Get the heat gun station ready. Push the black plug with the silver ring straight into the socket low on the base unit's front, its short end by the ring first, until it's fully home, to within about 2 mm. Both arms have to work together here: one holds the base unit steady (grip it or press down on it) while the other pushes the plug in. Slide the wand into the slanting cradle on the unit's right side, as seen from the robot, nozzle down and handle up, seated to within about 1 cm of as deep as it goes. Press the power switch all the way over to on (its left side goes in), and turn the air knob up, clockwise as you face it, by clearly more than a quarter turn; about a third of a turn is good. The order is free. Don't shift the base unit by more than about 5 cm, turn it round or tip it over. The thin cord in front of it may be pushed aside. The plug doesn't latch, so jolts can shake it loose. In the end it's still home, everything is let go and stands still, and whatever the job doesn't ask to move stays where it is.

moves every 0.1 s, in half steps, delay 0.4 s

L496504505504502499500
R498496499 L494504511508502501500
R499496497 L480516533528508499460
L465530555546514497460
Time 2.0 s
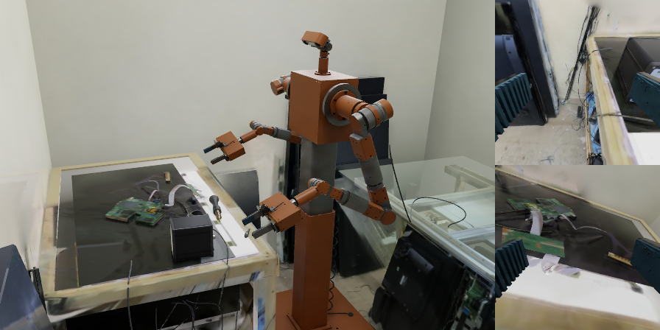C520 R450684784413536468456471585088e575680854 L499683592413537468465499594089e629692637

L454534569555518494460
L448542579564520493472
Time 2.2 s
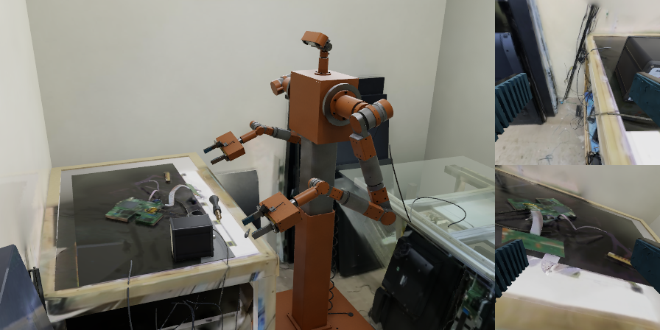C520 R450684784413536468456471585088e575679854 L498684593413538469466498594089e629692636

L446540580565520496484
L446542580568520495494
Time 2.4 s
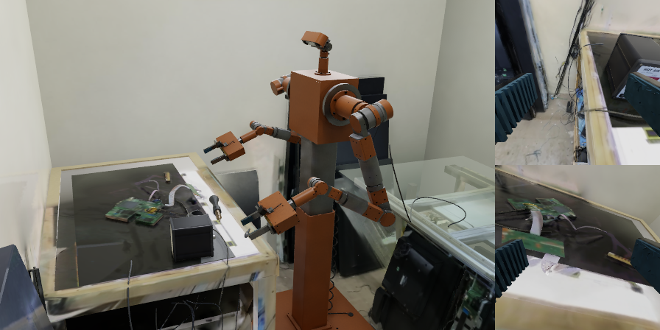C520 R450684784413536468456471585088e575679854 L496687598412543479470485594072e627693633

L447542577566520494500
L448540573561518494500
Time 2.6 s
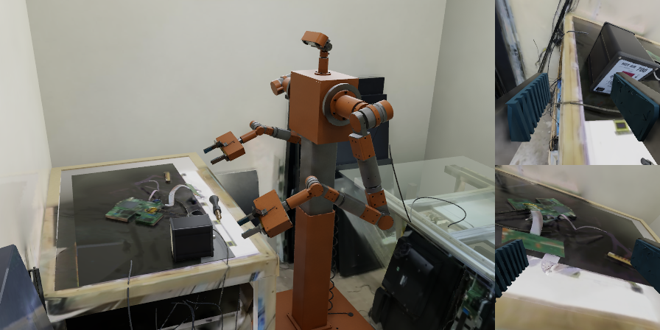C520 R450684784413536468456471585088e575679854 L491692607413548496476464590049e623693626

L461532554546514495500
L472522537533510497500e475490468
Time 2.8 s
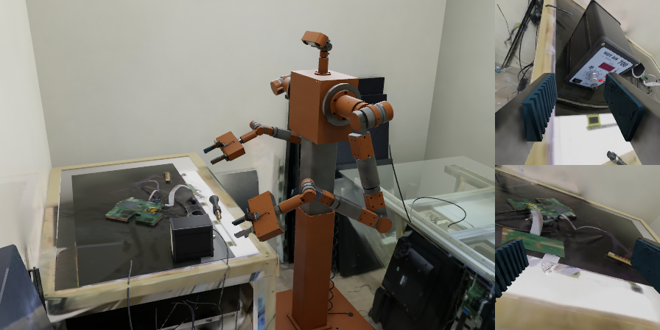C520 R450684784413536468456471585088e575679854 L485697616414549516482442580041e619692619

L483508517515504499500
L495500502
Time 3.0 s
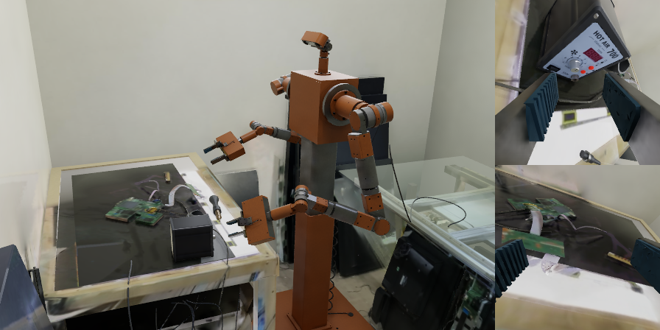C520 R450684784413536468456471585088e575679854 L480701625417545534486425564039e616690612

L497498501
hold
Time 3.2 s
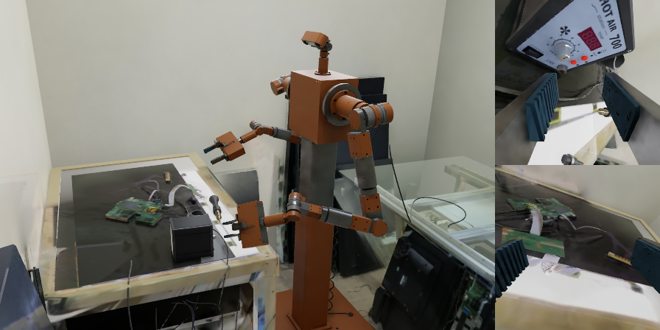C520 R450684784413536468456471585088e575679854 L477705630420540545487415552039e612689608

hold
L499496502
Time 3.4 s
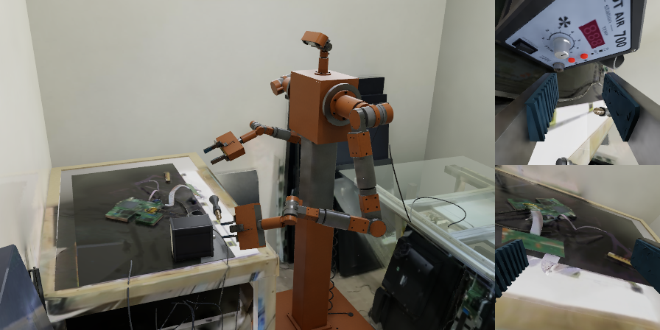C520 R450684784413536468456471585088e575679854 L476706632421539548487414549039e611689606

hold
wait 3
L496506501
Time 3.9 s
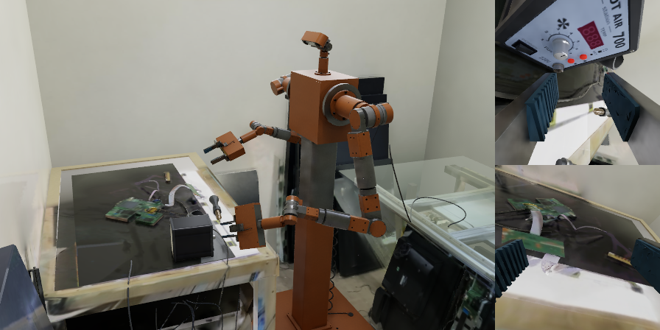C520 R450684784413536468456471585088e575679854 L475705632421539548487414549039e611689606

L494510500
L489518496502500501500
L485524495
L481524495
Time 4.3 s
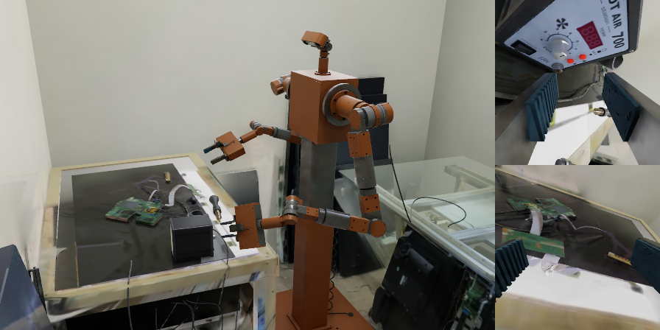C520 R450684784413536468456471585088e575679854 L475706631421539547487414549039e611689606

L476518496
L474508495
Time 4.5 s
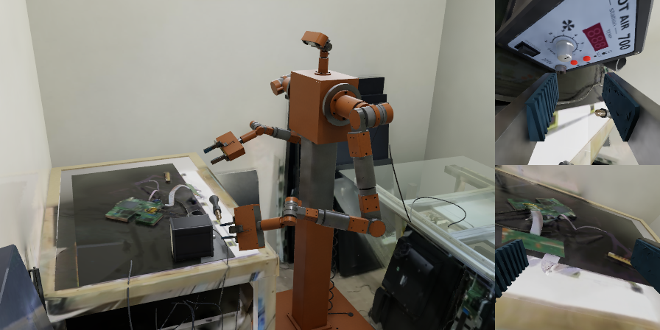C520 R450684784413536468456471585088e575680854 L474707631421538547487414549039e610689606

L477502494
L482498496
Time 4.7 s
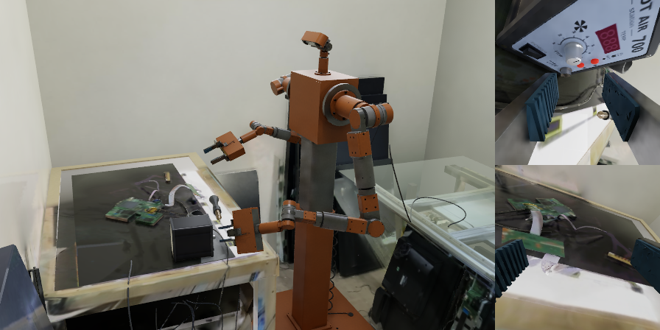C520 R450684784413536468456471585088e575680854 L472710630421538547487413548039e608689606

L488498498
L494500498499500502471
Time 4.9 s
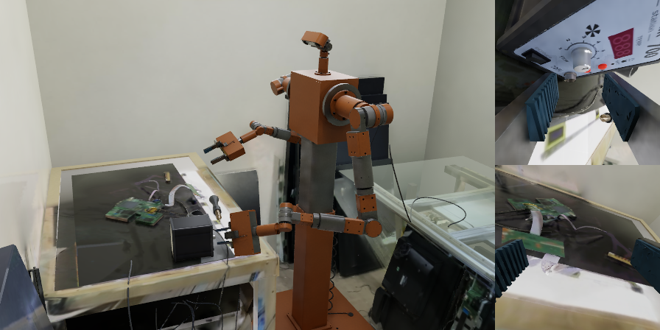C520 R450684784413536468456471585088e575680854 L470712630421538547487413548039e606689606

L498500499499500502471
L500500500500500500481
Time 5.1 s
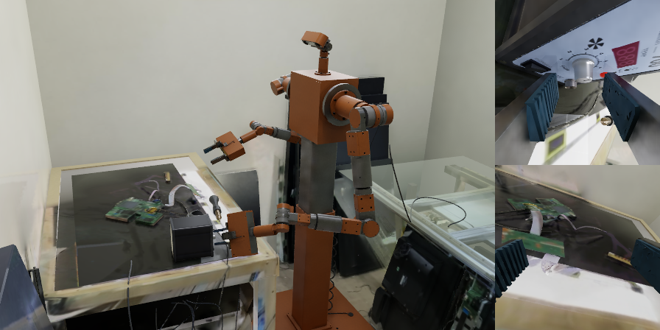C520 R450684784413536468456471585088e575680854 L468712629421538547487413548039e604689605

L500500500500500500493
L500500500500500500493
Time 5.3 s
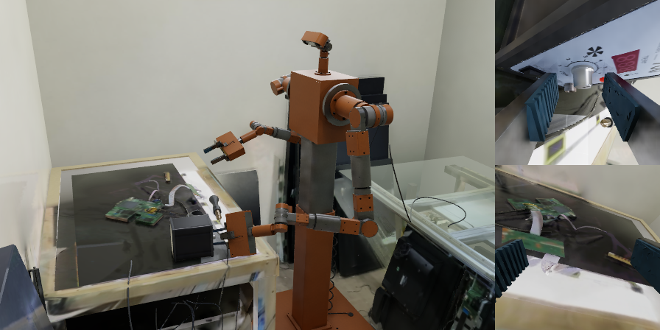C520 R450684784413536468456471585088e575680854 L467711629420538547488413548034e603688605

L500500500500500500493
hold
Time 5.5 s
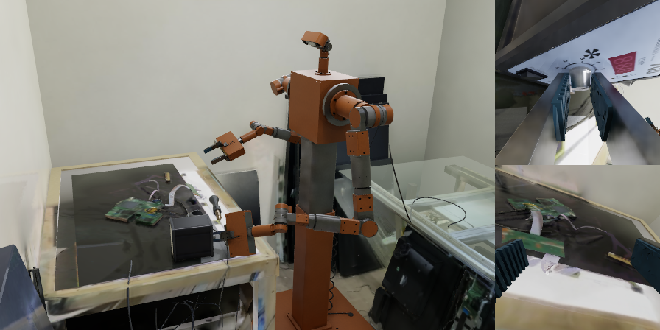C520 R450684784413536468456471585088e575680854 L467711629420537548488413548018e603688605

hold
L500500500492500499490
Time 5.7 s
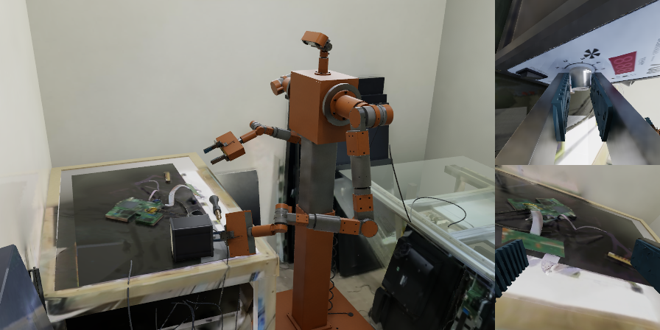C520 R450684784413536468456471585088e575680854 L467711629420537548488413548018e603688605

L500500500486500497490
L500500500469500491490
L501502498455500488490
L500500500441500487490
L500500500428500482490
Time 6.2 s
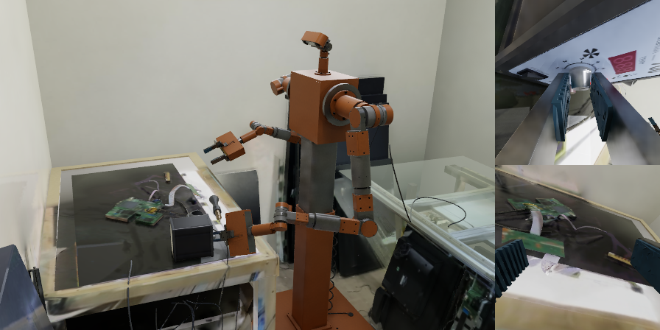C520 R450684784413536468456471585088e575680854 L467711629421540546487415551018e603689606

L499498504424500481490
L497496501422500480490
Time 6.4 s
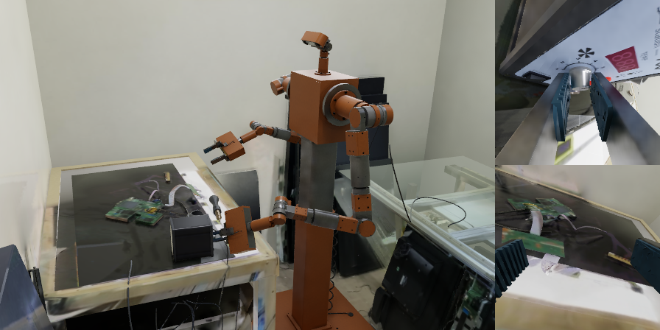C520 R450684784413536468456471585088e575680854 L467711629423551537484427566018e600690609

L497498503420500480490
L497498503420500480490
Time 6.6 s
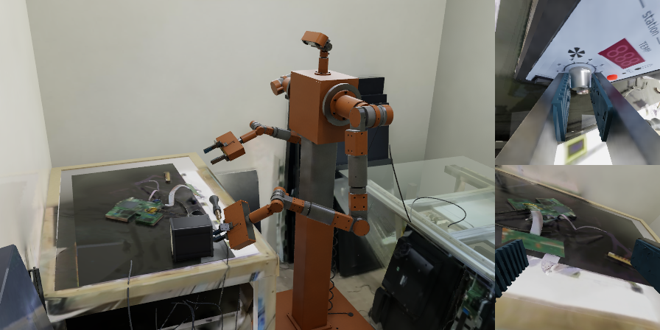C520 R450684784413536468456471585088e575680854 L467712628425561526481443580018e597690613

L498500506420500480490
L497496501422500480490
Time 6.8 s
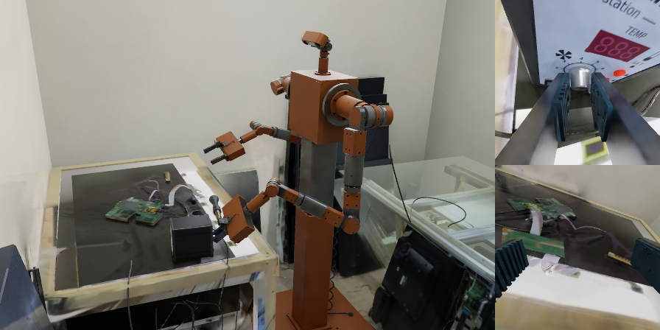C520 R450684784413536468456471585088e575680854 L467712628430572505477471593018e590691618

L499498502422500480490
L498498499424500481504e462490552
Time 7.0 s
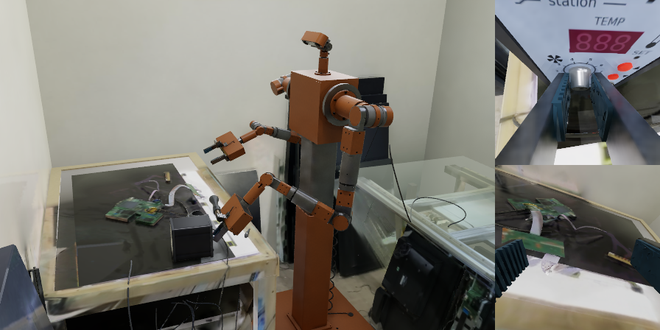C520 R450684784413536468456471585088e575680854 L467712627436575482476503597018e583691624

L500498500436500483500e476494555
L501496504449500488490
